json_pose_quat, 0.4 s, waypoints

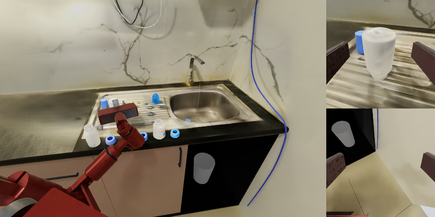R 415 -361 -113, 74 -2 -67, -1 -100 2, 94. L 629 520 94, 68 69 -24, 72 -70 1, 79. Base. Head 23 34. Camera 101 21 529, 76 33 -56, 39 -92 -1
{"right": {"position": [0.415, -0.361, -0.113], "rotation": [0.012, 0.915, 0.001, 0.404], "gripper": 0.094}, "left": {"position": [0.629, 0.520, 0.094], "rotation": [0.236, -0.723, -0.309, -0.572], "gripper": 0.079}, "base": [0.000, 0.000, 0.000], "head": [0.398, 0.598]}

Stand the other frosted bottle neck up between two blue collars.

{"left": {"position": [0.634, 0.526, 0.073], "rotation": [0.238, -0.722, -0.308, -0.572]}}
